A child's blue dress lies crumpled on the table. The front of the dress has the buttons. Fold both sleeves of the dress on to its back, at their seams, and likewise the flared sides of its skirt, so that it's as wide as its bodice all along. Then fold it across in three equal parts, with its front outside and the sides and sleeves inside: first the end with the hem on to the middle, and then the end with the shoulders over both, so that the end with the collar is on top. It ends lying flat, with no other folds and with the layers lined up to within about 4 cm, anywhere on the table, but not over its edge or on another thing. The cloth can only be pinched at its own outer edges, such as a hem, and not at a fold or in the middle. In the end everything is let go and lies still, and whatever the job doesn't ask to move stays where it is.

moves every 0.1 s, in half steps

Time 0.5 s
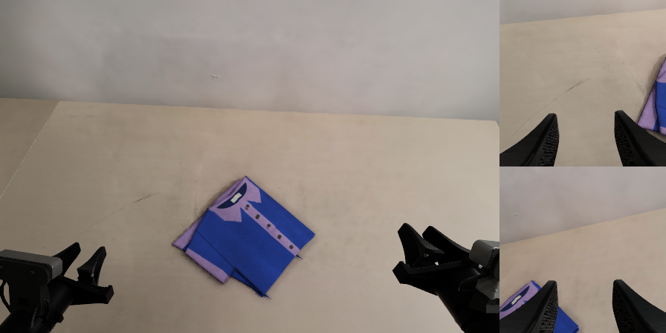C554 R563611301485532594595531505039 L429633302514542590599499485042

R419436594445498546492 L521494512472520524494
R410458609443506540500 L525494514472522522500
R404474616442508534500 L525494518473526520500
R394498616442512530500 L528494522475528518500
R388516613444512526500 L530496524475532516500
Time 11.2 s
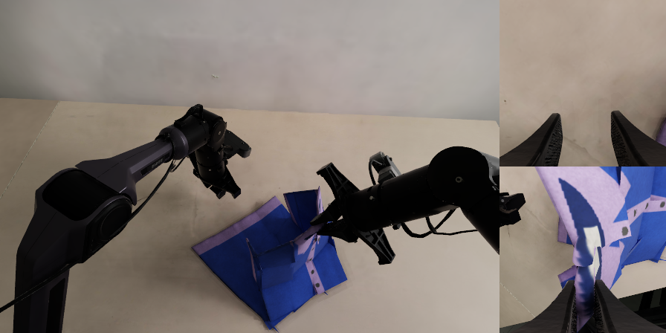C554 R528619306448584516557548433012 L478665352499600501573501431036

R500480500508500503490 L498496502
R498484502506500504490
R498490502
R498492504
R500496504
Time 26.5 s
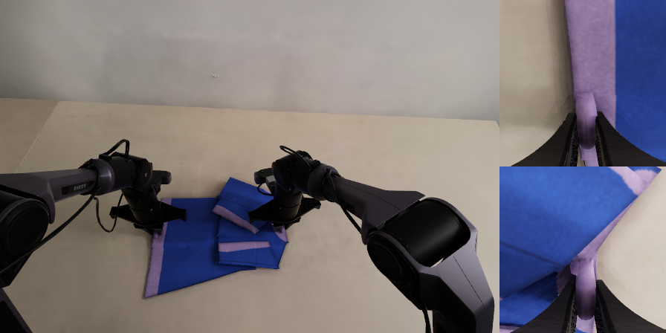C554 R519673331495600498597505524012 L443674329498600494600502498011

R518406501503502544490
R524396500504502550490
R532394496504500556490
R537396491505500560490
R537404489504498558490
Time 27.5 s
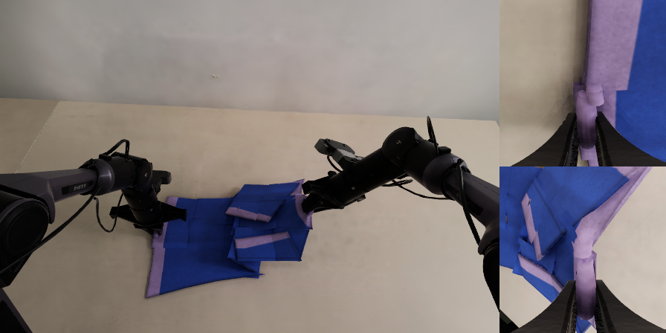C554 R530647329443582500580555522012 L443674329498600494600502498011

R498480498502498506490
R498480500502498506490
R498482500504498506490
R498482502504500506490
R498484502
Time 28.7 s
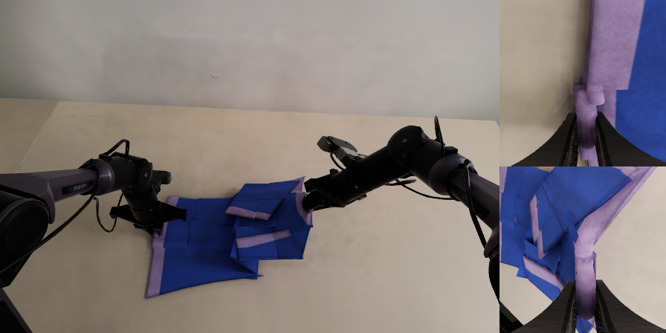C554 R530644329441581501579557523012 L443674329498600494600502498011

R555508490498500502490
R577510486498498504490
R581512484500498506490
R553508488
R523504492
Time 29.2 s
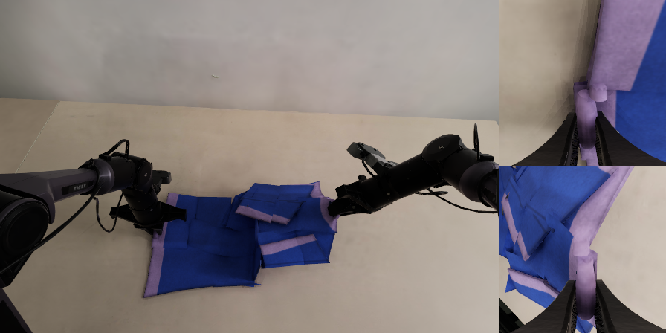C554 R543646327439579501577560523012 L443674329498600494600502498011

R504500498
hold
hold
hold
hold
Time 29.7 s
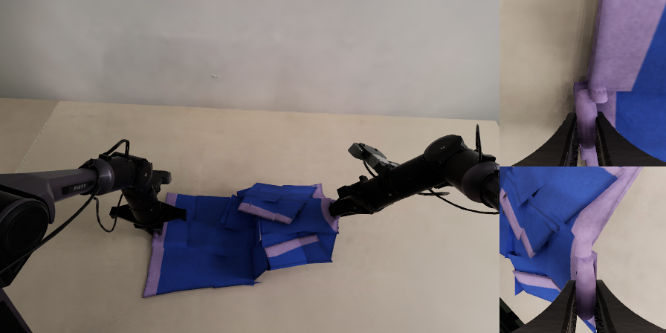C554 R543646326438579501577560523012 L443674329498600494600502498011

hold
hold
hold
hold
hold
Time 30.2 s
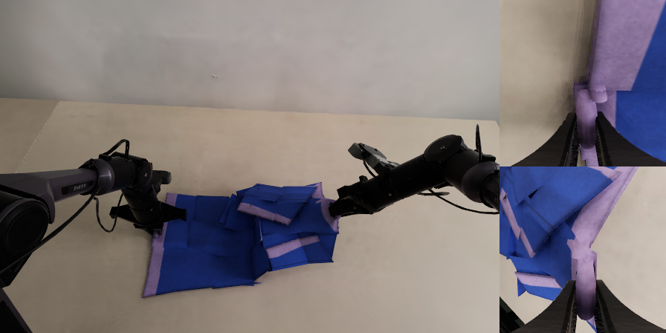C554 R543646326438579501577560523012 L443674329498600494600502498011

hold
hold
hold
hold
hold
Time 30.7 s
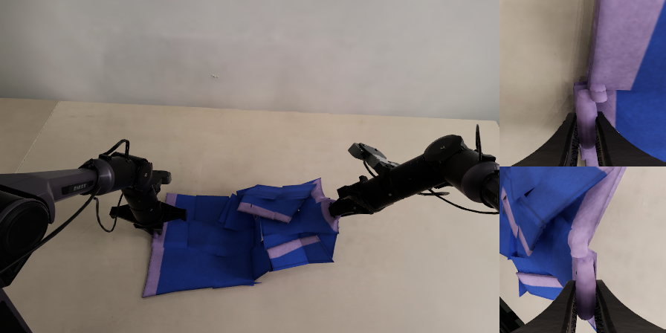C554 R543646326438579501577560523012 L443674329498600494600502498011

hold
hold
hold
hold
hold
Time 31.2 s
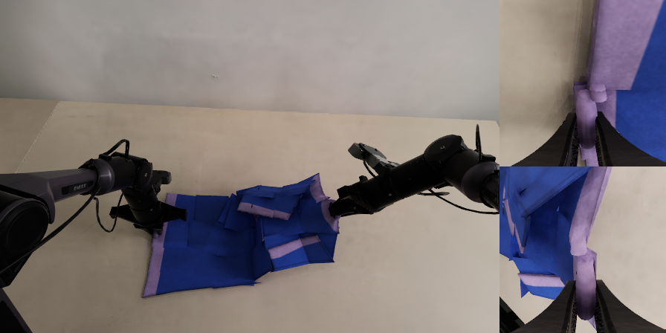C554 R543646326438579501577560523012 L443674329498600494600502498011

hold
hold
hold
hold
hold
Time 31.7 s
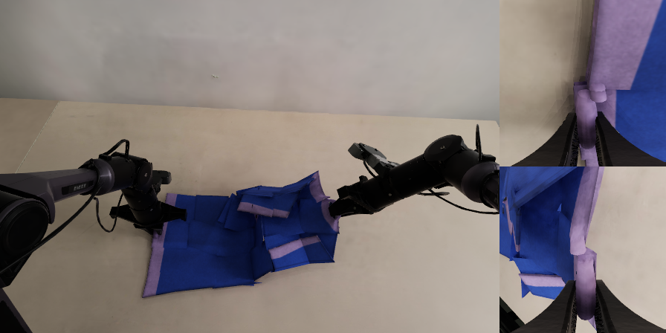C554 R543646326438579501577560523012 L443674329498600494600502498011

hold
hold
hold
hold
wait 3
R518510501
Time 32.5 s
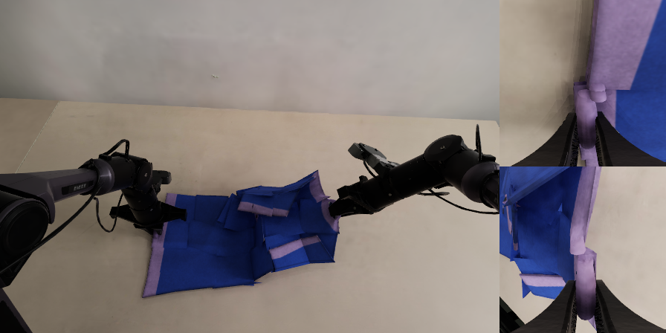C554 R544646326438579501577560523012 L443674329498600494600502498011

R538522501
R548536502
R550546502
R542556501
R536562501
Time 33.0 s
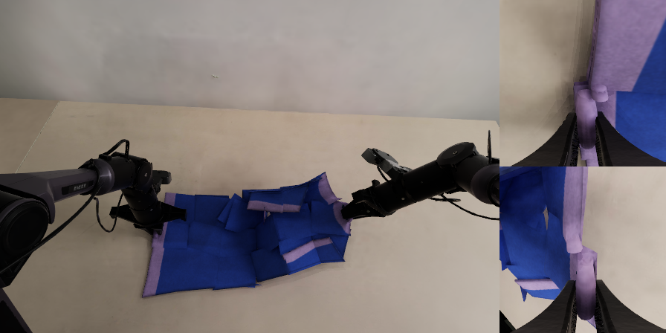C554 R551651327437578501576561524012 L443674329498600494600502498011

R532568504
R531570506
R520550502
R512530501
R506514500
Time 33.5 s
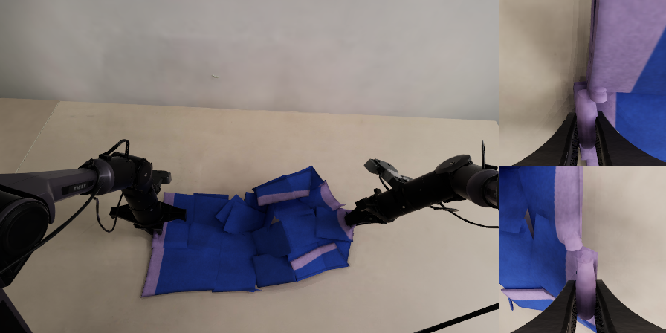C554 R556661328437578501576561524012 L443674329498600494600502498011

R504510498
R504510498
R504510498
R502508498
R502506498
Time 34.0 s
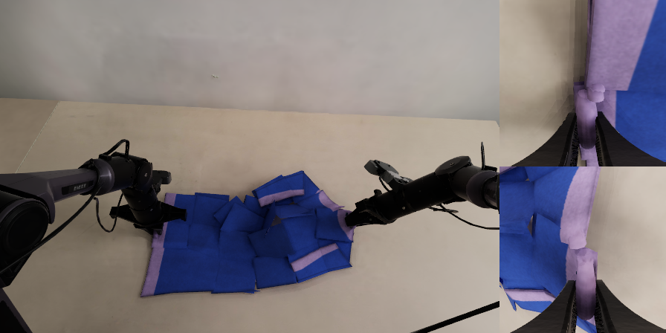C554 R556662328438578501576560524012 L443674329498600494600502498011

hold
hold
hold
hold
hold
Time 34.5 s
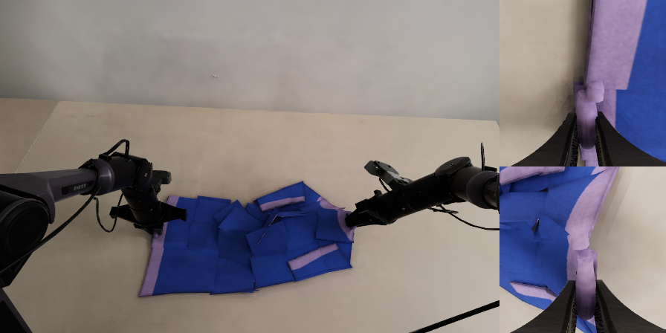C554 R556662328438578501576560523012 L443674329498600494600502498011

hold
hold
hold
hold
hold
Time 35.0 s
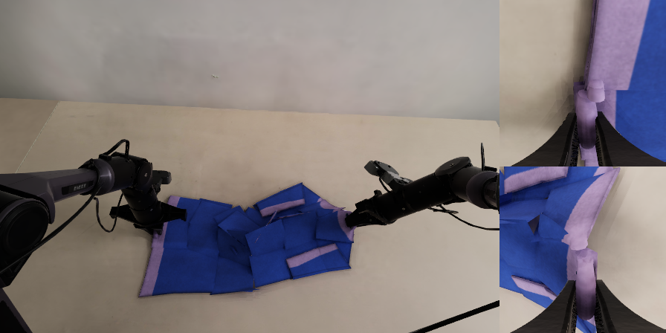C554 R556662328438578501576560523012 L443674329498600494600502498011

hold
hold
hold
hold
hold
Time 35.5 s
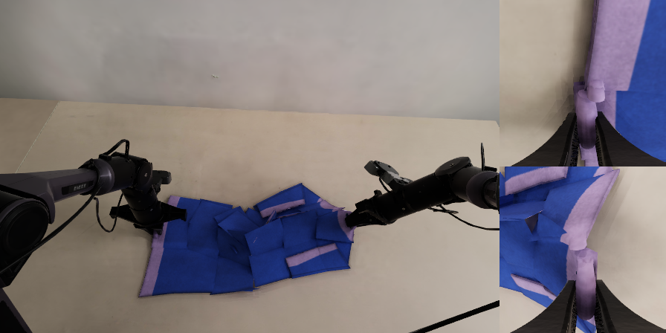C554 R556662328438578501576560523012 L443674329498600494600502498011

hold
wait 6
L492496501500500500525
L482492501500500500525
L476462500500500500518
L474436500
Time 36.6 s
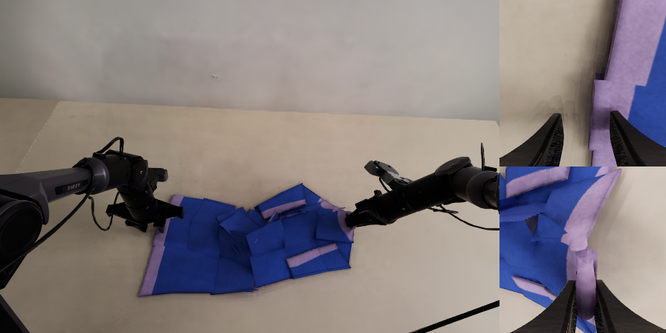C554 R556662328438578501576560523012 L441671329498600495600501498035

L498424500504518494500
L522422504509538489500
L549432508515558485500
L565440507519566481500
L577446506518572479500
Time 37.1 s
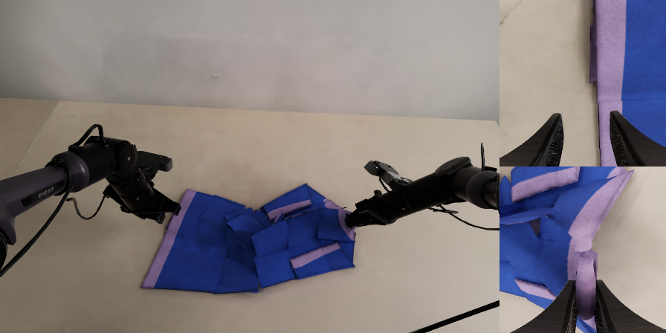C554 R556662328438578501576560523012 L447658330506600502595495468035

L581446508520574478500
L583446510520576478500
L583446512522576476500
L583446510522576476500
L583444508520574476500
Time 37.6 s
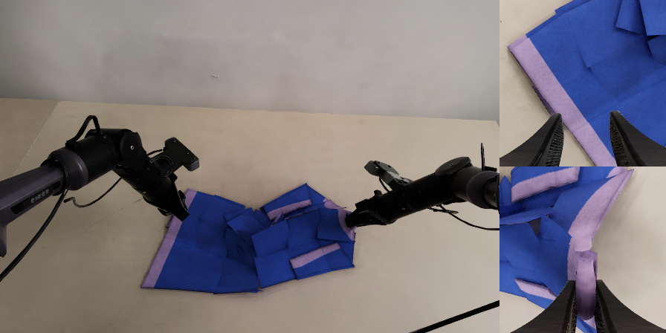C554 R556662328438578501576560523012 L462649333525597508564490424035

L583444504520574478500
L583444504520576478500
L582446502520576478500
L582450502518576479500
L558468498511552485500
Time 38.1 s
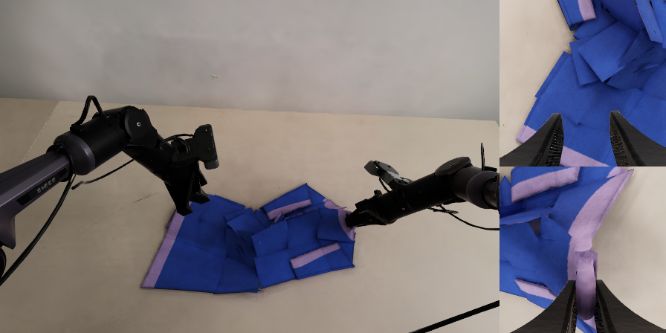C554 R556662328438578501576560523012 L476639335541591506522497402035

L534484495503528490500
L516496495498510496500
L510500497
L508498497
L508498497
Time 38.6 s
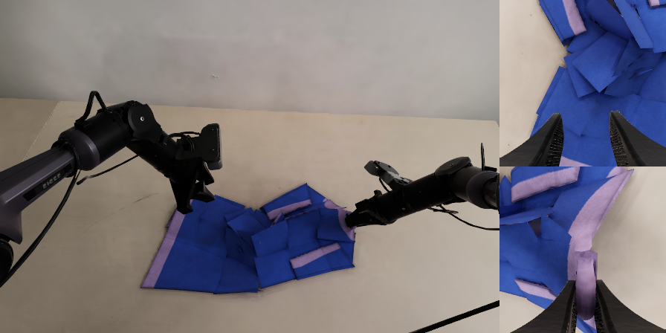C554 R556662328438578501576560523012 L480637334544590503510499400035

L506500498
L506500498
hold
hold
hold
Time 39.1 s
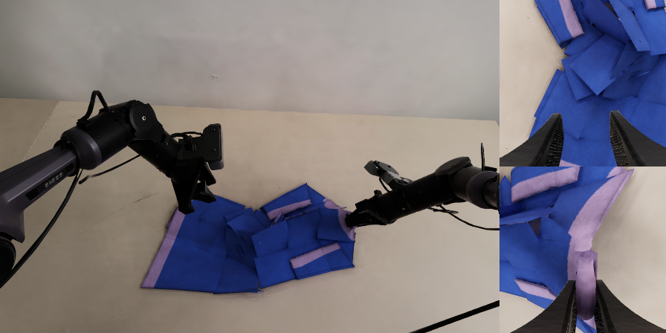C554 R556662328438578501576560523012 L480637334545590502509498400035

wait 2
R496520500 L487512487500500504500
R494542500 L476522472501502510500
R504536500498500500525 L465534459501504516500
R512520501500500500525 L459536457501506518500
R514468497500500500518 L457534461503504518500
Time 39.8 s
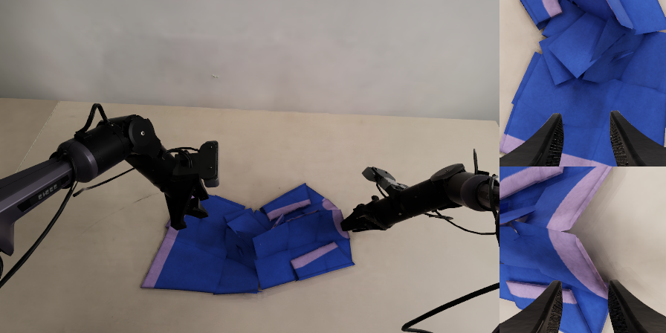C554 R557667327437578500576561522034 L476642326538593498506495400035

R516426493 L457534463505504518500
R503430488509474491500 L459534463505504518500
R495452488519448483500 L459534463505504518500
R487480487526428474500 L457534463505502518500
R481492485530418472500 L457536461505502520500
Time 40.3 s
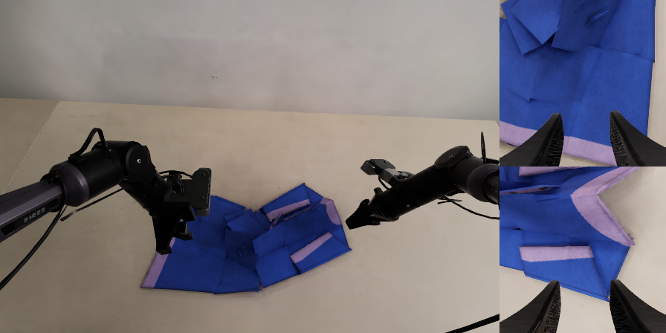C554 R557659326445583493572552546035 L468648317527596497503496400035

R479498486530414472500 L457536463505502520500
R479500488528414472500 L457536463505504518500
R479502490528414472500 L457534463505504518500
R479504492530414472500 L457534461505504518500
R479504494532414472500 L459534463505502518500
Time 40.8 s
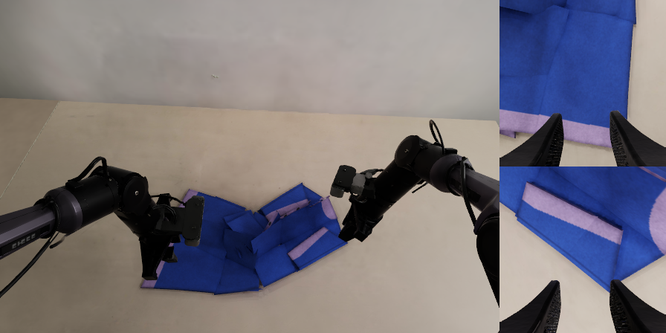C554 R552661322468593482537530588035 L460655308515599496499496400035

R480504500534416473500 L459536463505502518500
R480506500534416473500 L459536463505504518500
R480508496532418472500 L457536463505504518500
R480508496532416472500 L457534463505504518500
R480508496534416471500 L457534463505504518500
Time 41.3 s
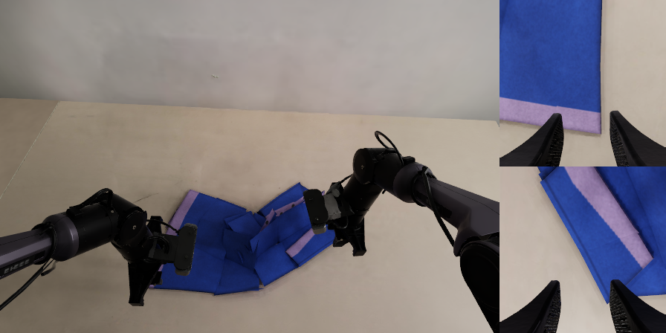C554 R546663320493599490484509598035 L453662299502600496497496400035

R488502501525442480500 L470524476505502512500
R494498506515470489500 L483512491504502506500
R501494510508490495500 L494504502
R501492508506496500500 L496502504
R501492508506496500500 L496502502
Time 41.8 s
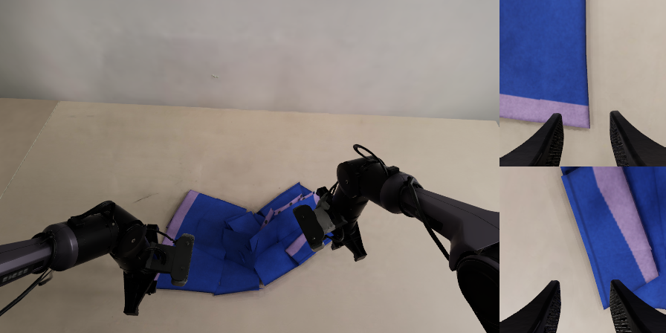C554 R545664319500600496466504594035 L450664297498600496496496400035

R501494508506496500500 L496502502
R500494504 L496502502
R500498502
hold
hold
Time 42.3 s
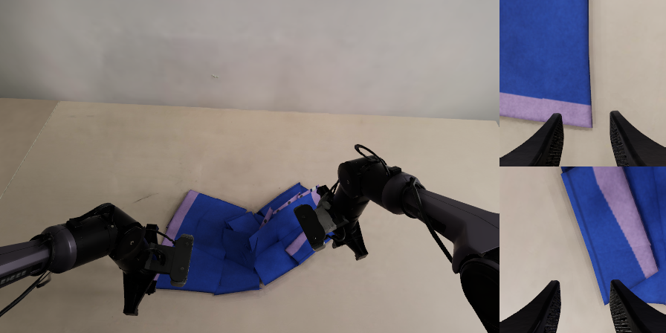C554 R545663320501600497465503594035 L450664297498600498496498400035

hold
hold
hold
hold
hold
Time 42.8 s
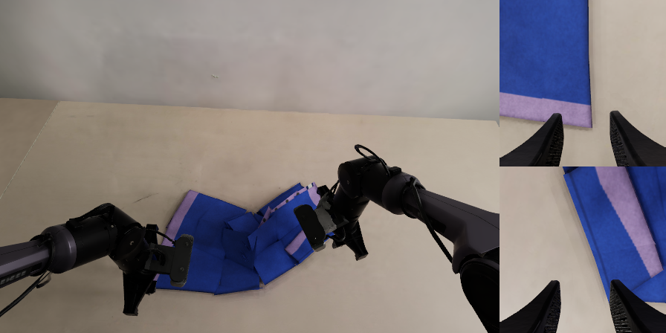C554 R545663320501600498465503594035 L450664297498600498496498400035

hold
hold
hold
hold
hold
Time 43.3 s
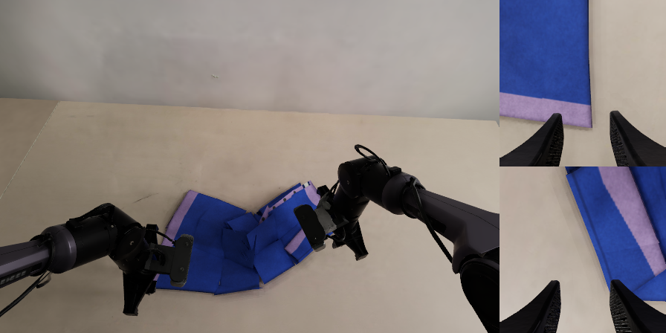C554 R545663320501600497465503594035 L450664297498600498496498400035

hold
hold
hold
hold
hold
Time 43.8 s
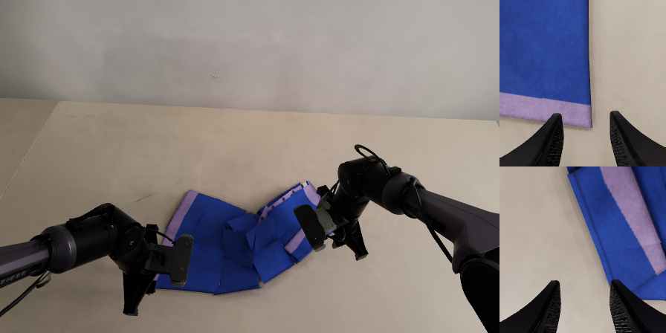C554 R545663320501600497465503594035 L450664297498600498496498400035

hold
hold
hold
hold
hold
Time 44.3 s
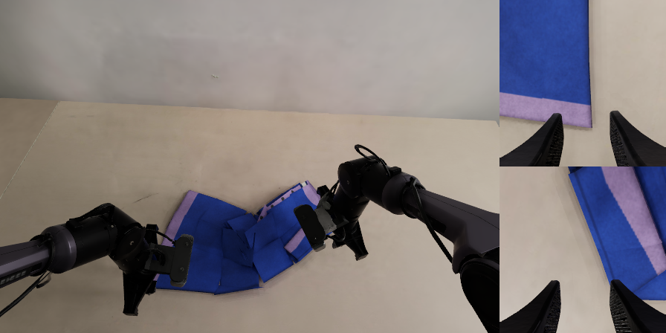C554 R545663320501600497465503594035 L450664297498600498496498400035

hold
hold
hold
hold
hold
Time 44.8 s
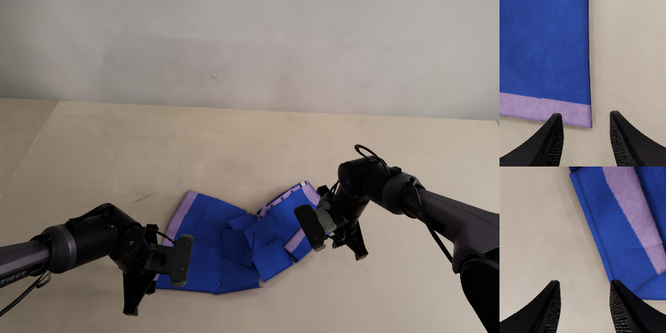C554 R545663320501600498465503594035 L450664297498600498496498400035

hold
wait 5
R483508519500478500500 L502516498
R467516539500456500500 L504534498
R454524556500438500500 L506546496
R450530560500434500500 L508550495
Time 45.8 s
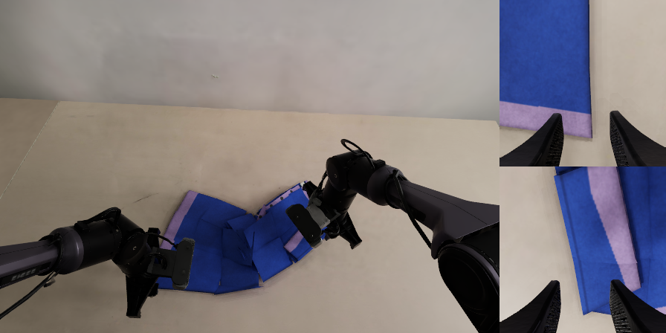C554 R540666327500600499444501583035 L450669297499600498496498400035

R463536543500450500500 L506542496
R476540524498468500500 L504532498
R489542511498486500500 L502526498
R493544509 L502524498
R494530506500498500464 L502518498498500502465
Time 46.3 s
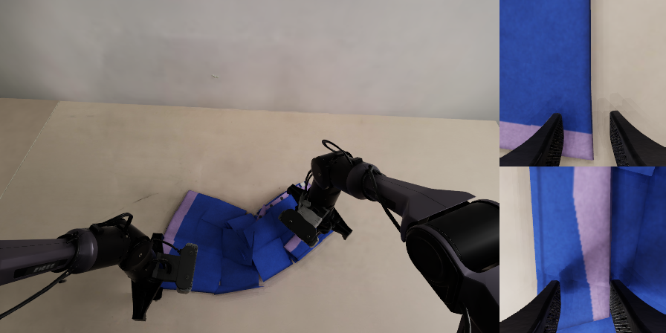C554 R537673331501600499430501571028 L451675297499600499496499400027

R496518502500500500464 L502512498498500502465
R498510496498500500479 L500506496498500500480
R498508496496500500489 L500504496498500500489
R498508496496500500489 L500504498498500500489
R500508496496500500489 L500504498500500500489
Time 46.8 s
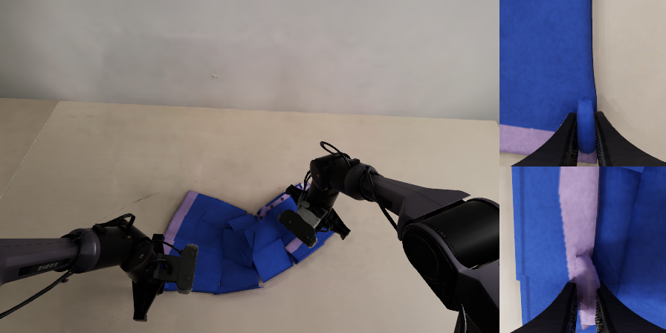C554 R536675331500600500429501571012 L451675297499600499496499400012

R500504496 L500504498
R498504498
R498504496
R498502496
hold
